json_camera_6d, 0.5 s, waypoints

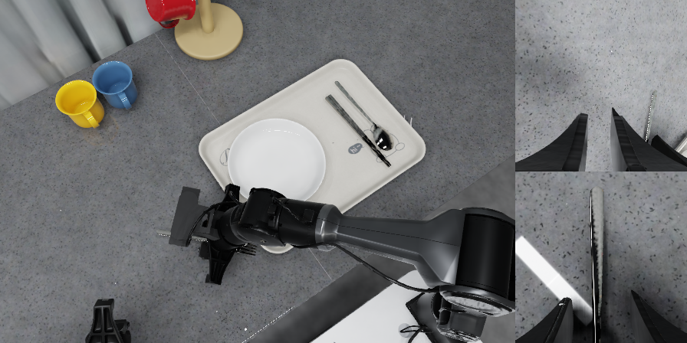R -89 118 740, -45 26 85, 17 -91 37, 39. L -199 231 589, -13 -15 98, 2 -99 -15, 18. Camera 746, 0 -37 -93
{"right": {"position": [-0.089, 0.118, 0.740], "rotation": [-0.876, -0.312, -0.367, 0.170, -0.913, 0.370], "gripper": 0.039}, "left": {"position": [-0.199, 0.231, 0.589], "rotation": [-0.992, 0.003, -0.128, 0.016, -0.989, -0.145], "gripper": 0.018}}

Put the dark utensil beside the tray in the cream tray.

{"right": {"position": [-0.085, 0.121, 0.745], "rotation": [-0.886, -0.310, -0.345, 0.174, -0.912, 0.373], "gripper": 0.000}, "left": {"position": [-0.199, 0.231, 0.588], "rotation": [-0.992, 0.002, -0.129, 0.017, -0.989, -0.145], "gripper": 0.019}}
